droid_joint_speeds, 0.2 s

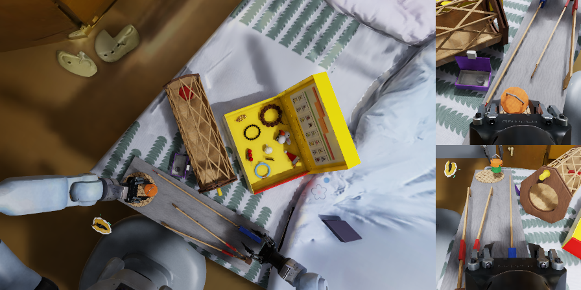R joints -129 -17 60 87 58 26 -53, 383 -276 122, 6 78 -62, 100 -6 2, 59. L joints -70 -36 132 -124 -78 16 8, 354 137 125, 17 -46 -87, -93 -36 1, 49. Camera 570 -40 1460, 5 3 -100, 49 -87 0

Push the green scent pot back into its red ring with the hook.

[0.03, -0.01, 0.00, -0.08, -0.01, -0.02, -0.11, 0.42, -0.04, 0.08, 0.07, -0.02, 0.06, -0.02, 0.00, 0.95]
